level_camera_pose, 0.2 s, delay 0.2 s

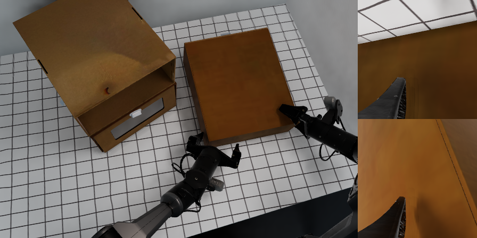R 331 879 375, -62 44 64, 55 83 -4, 100. L 117 902 295, 38 60 70, -92 13 38, 100. Camera 968, 0 92 38, 100 0 0
R583720344438544564555583496100 L529725324538560570408513538100

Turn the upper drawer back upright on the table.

R577718343434541562553585499100 L536725321542560568411515543100
